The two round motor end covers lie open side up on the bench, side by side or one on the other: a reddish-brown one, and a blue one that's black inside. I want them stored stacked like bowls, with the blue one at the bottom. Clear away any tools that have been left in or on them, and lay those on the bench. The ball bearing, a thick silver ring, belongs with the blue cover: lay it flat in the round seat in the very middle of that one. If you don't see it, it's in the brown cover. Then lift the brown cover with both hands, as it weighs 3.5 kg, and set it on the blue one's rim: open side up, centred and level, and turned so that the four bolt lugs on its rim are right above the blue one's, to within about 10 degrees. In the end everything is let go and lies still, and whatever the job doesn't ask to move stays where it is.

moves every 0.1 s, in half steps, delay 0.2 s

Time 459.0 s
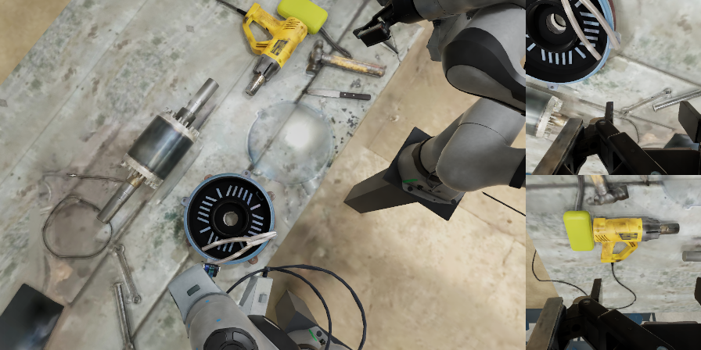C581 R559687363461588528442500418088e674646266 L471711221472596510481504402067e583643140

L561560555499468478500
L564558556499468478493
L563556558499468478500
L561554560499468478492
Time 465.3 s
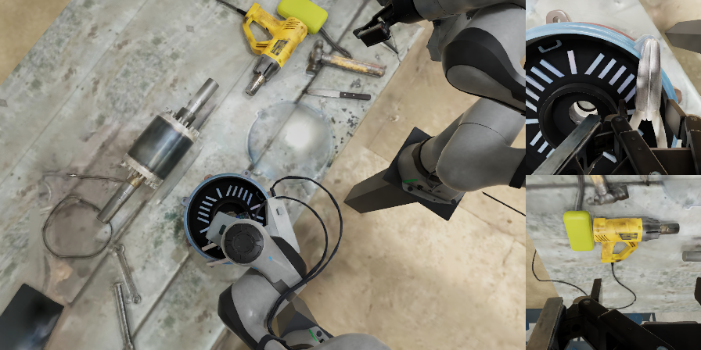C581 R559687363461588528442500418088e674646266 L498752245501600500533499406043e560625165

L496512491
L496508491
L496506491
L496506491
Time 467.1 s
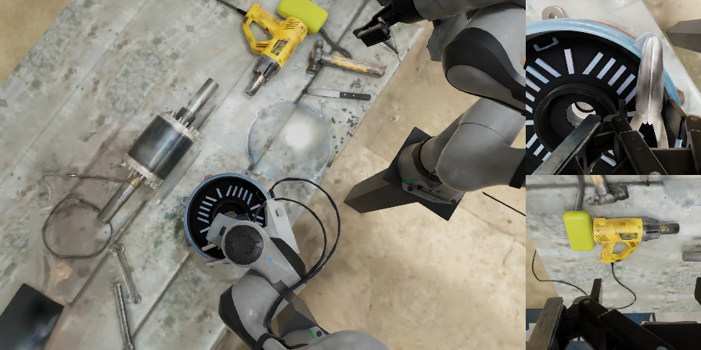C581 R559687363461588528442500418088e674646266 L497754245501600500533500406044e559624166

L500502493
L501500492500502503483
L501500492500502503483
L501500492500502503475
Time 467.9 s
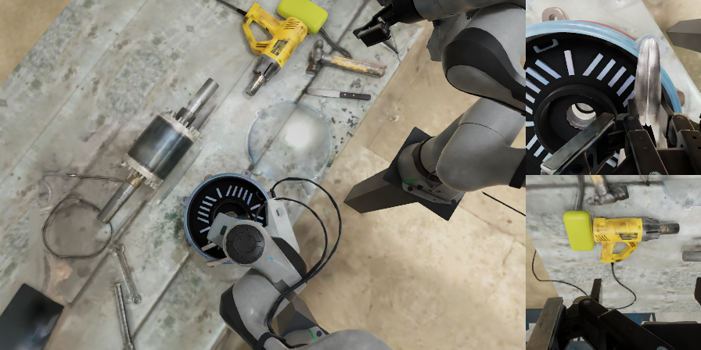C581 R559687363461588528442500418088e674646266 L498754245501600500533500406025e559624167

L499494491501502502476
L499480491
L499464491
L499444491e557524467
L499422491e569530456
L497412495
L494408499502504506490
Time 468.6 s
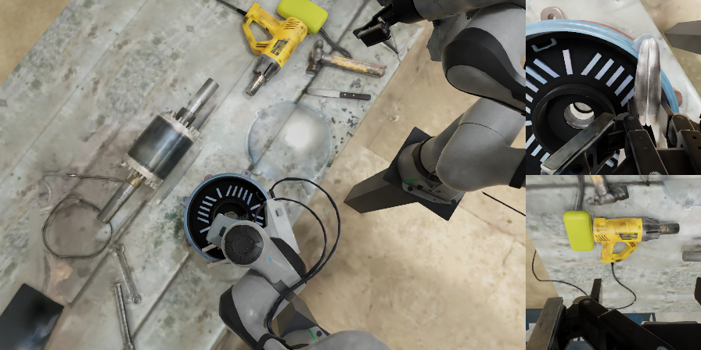C581 R559687363461588528442500418088e674646266 L498754244502600499534499406025e560625166

L496426498502506506490
L498446497501506504490
L498460494501506504490
L498468494501506502490
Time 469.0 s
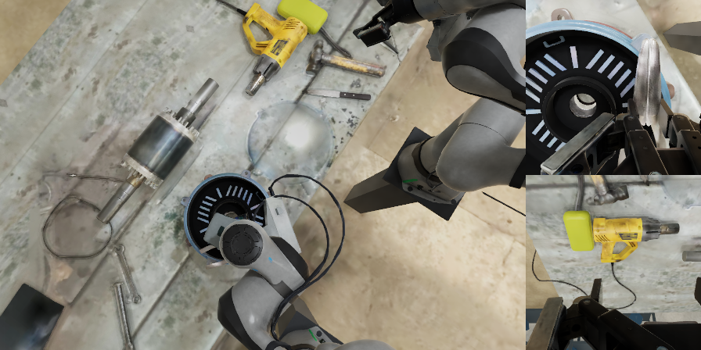C581 R559687363461588528442500418088e674646266 L498746244501600500535499406025e565627163

L499470496501506502490
L499470496501506502490
L499470496501506502490
L499470496501506502490
L499470496501506502490
L498470497502506503490
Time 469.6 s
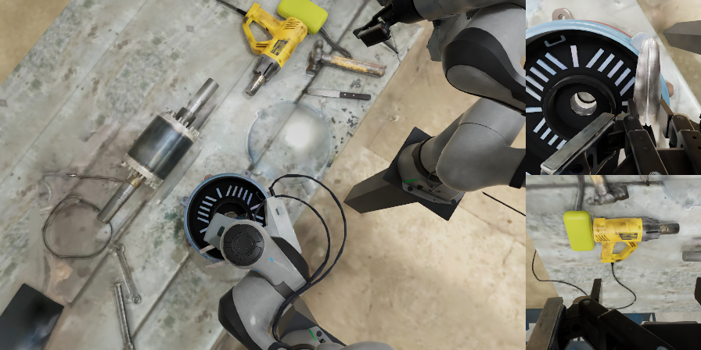C581 R559687363461588528442500418088e674646266 L498745244501600499535499406025e567628162

L499476498501504504490
L500486497
L503494498
hold
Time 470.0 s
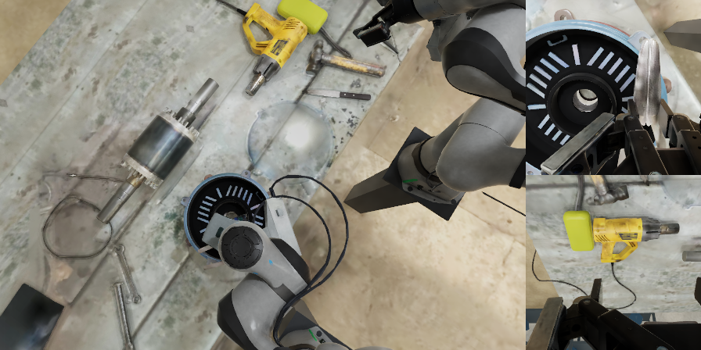C581 R559687363461588528442500418088e674646266 L497742244501600500533500406025e568629161

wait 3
L486500483
L467500467
L446502448
L430502432
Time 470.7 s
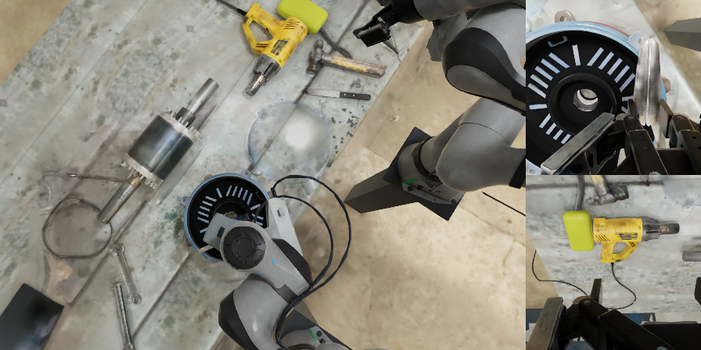C581 R559687363461588528442500418088e674646266 L497741244500600500533500406025e569629160

L420502422
L416502419
L416502419
L419502420
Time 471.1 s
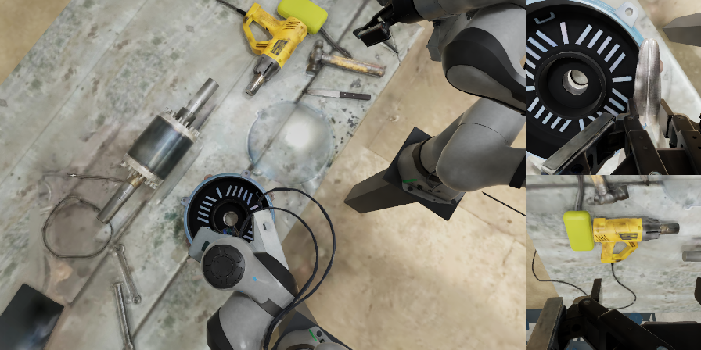C581 R559687363461588528442500418088e674646266 L490741236502600501533500405025e569629160

L420504422
L419504423
L419504423
L417506424
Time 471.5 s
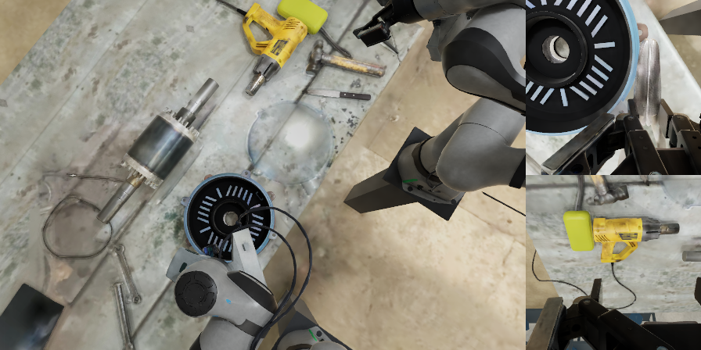C581 R559687363461588528442500418088e674646266 L479741226502600501533500406025e568628161

L417508424
L415510425
L422530430
L425548438
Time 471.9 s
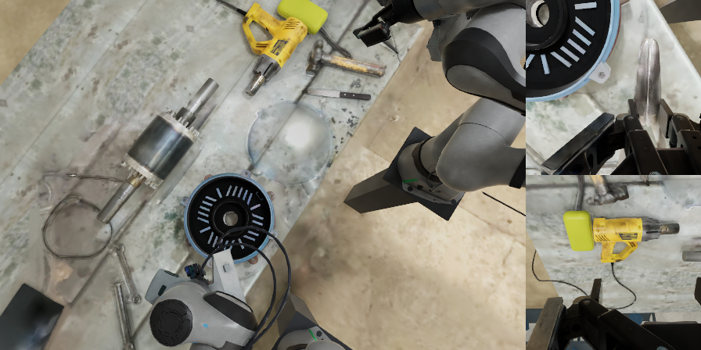C581 R559687363461588528442500418088e674646266 L469740215500600501533501406025e567628164

L442578455
L458600471
L472616485497502495490
L483622493497502495490
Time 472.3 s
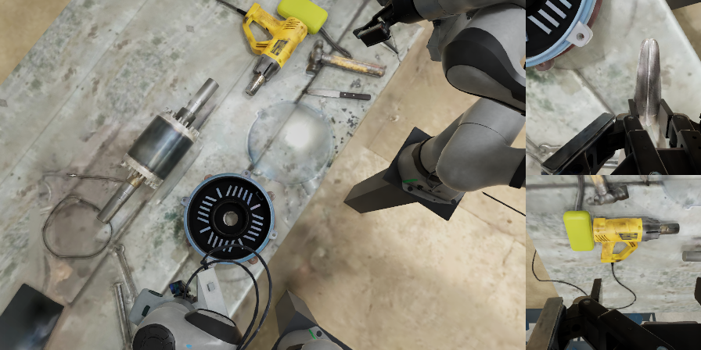C581 R559687363461588528442500418088e674646266 L461743207498600501533502406025e562626167

L488622496497504495490
L489620498497504495490
L490592500
L491584501
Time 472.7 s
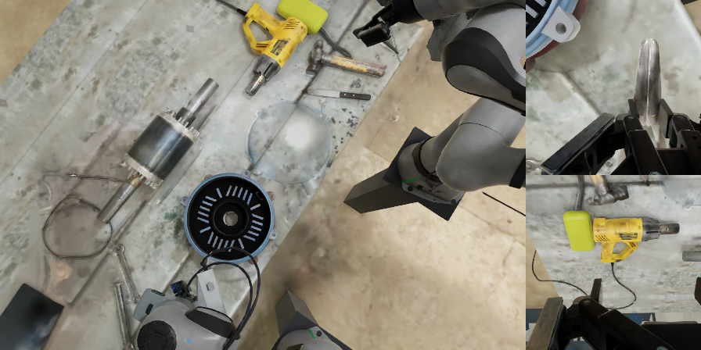C581 R559687363461588528442500418088e674646266 L459757205498600501533501406025e548622170

L492578503
L492574503
L495562503
L497558507
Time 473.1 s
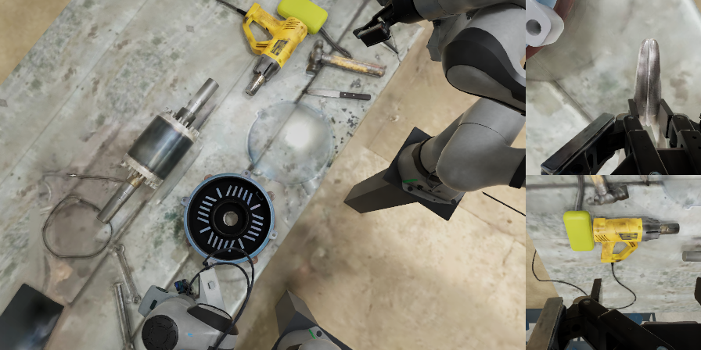C581 R559687363461588528442500418088e674646266 L458767205499600500531500405025e535620173

L497552507
L499548508
L499546508
L498540511
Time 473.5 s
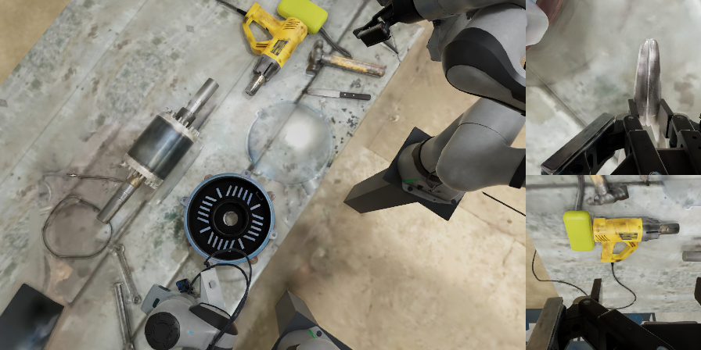C581 R559687363461588528442500418088e674646266 L458773204500600499531500405025e527620174

L498538511
L499538513
L499540513
L500538514
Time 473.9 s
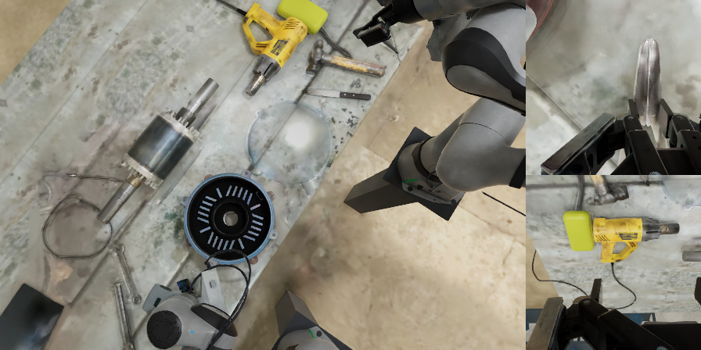C581 R559687363461588528442500418088e674646266 L458776204500600499531499405025e522621174

L502532516
L500528517503496498490
L500524517
L499520516
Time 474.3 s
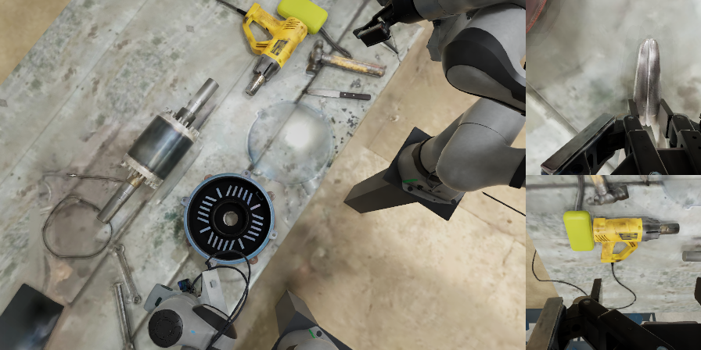C581 R559687363461588528442500418088e674646266 L458778203500600498531499405025e519621174

L500520514
L500520514
L500520514
L500520514
L500520514
L502520513
L502520513
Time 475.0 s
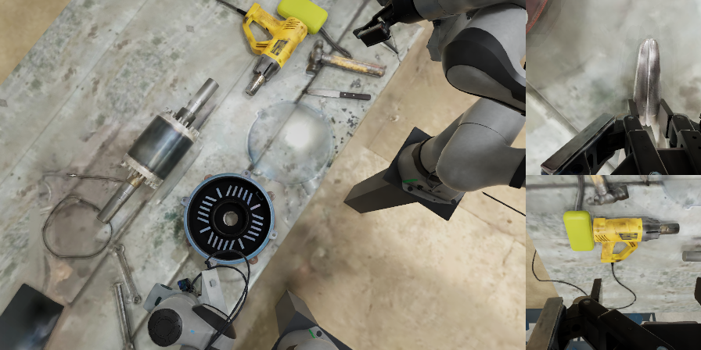C581 R559687363461588528442500418088e674646266 L458778204499600498531499405025e518621174

L502518510
L503514508
L502510506
L503508505
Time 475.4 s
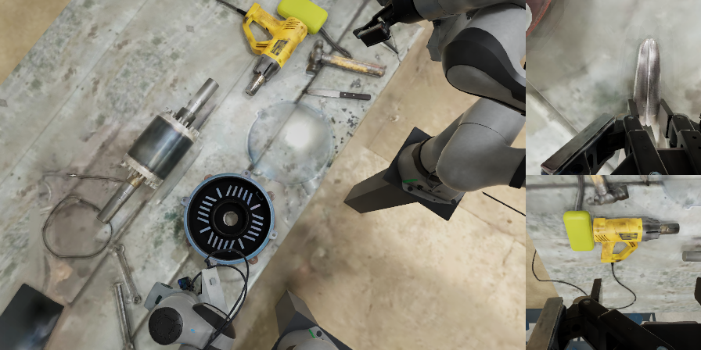C581 R559687363461588528442500418088e674646266 L458780205500600499532499405025e516622174

L502506503
L502506503
L502506503
L502506503
L502506503
L502506503
L502506503
L502504503
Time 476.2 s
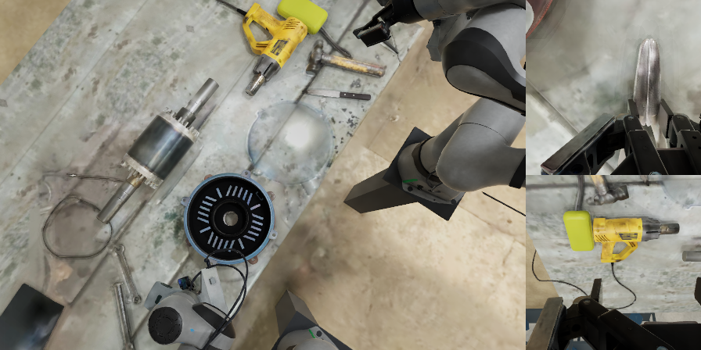C581 R559687363461588528442500418088e674646266 L458780205500600499532499405025e515622174

hold
hold
hold
hold
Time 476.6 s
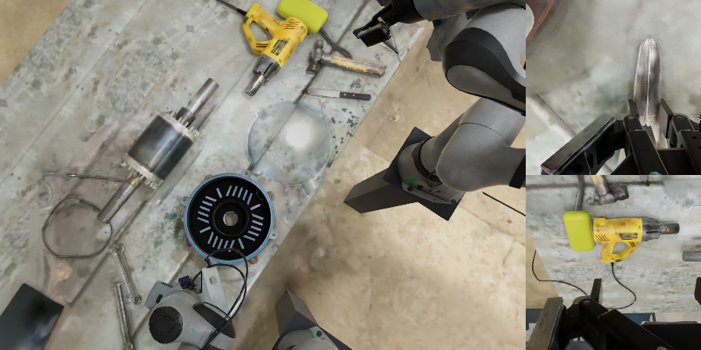C581 R559687363461588528442500418088e674646266 L458781206500600500532500405025e514622174

R489510484499500498500 L499500498500500500523
R478518469497502495500 L499498498500500500523
R463530448494504495500 L499498498500500500523
R453540433491504491500 L502500499500500500516
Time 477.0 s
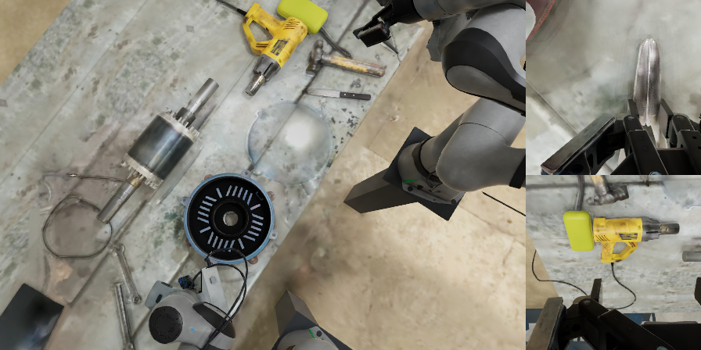C581 R559688362462588528442501418088e674646266 L458781206500600500532500405028e514622175

R446544423489504491493 L505478497500500500505
R448546422489504491493 L507456495
R451542427487504492490 L508428494
R456538433488504494500 L509400491
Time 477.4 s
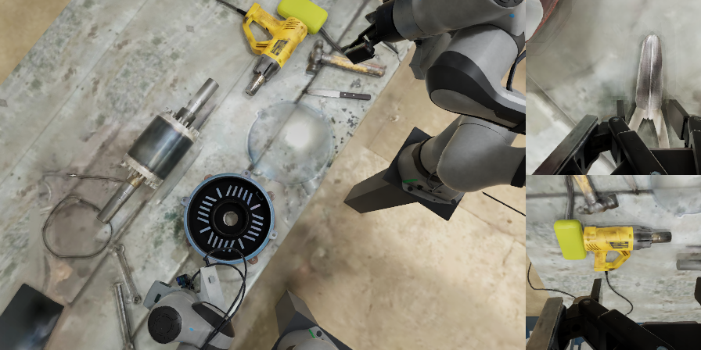C581 R553693354466590527441502419085e673644267 L457780206500600501533501406048e515622175

R463532443489504495500 L511392492
R465530446491504494500 L514384492
R466528448491502494500 L517382493
R463528448489502495500 L521382495
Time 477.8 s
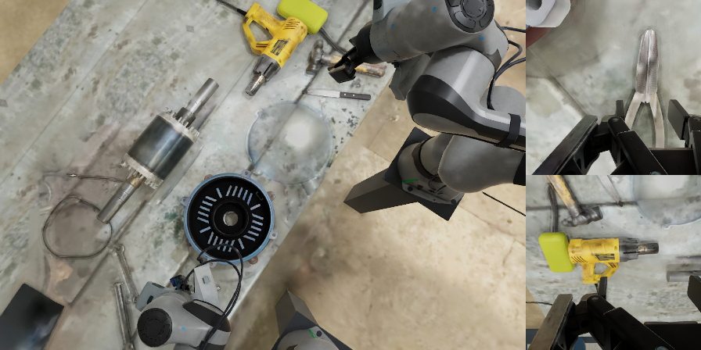C581 R547698345470592524440501420078e670641269 L455770206501600499534499406048e527621174

R470518460492502499500 L520410498
R467518457492504499495 L524412513506514498500
R461520452490504497495 L527412525508524497500
R458520451490504497495 L527416532507526495500
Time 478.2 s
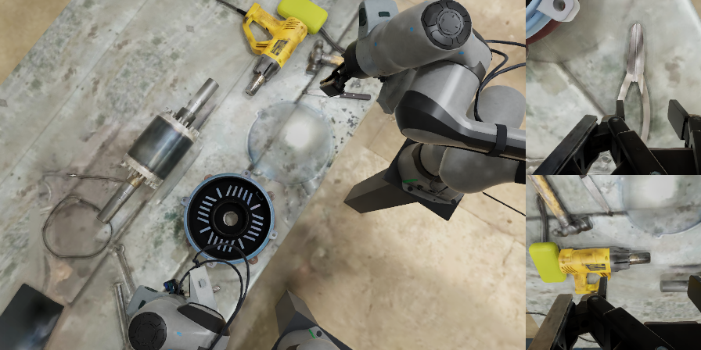C581 R544703339474594522439502421078e668639270 L455756205499600497534497406048e544621172

R450526440489504495500 L528422546509536496500
R444530434489504495500 L529432555508546497500
R439534428488504494495 L532448563508554494500
R437536424488504494495 L533460565508558494500
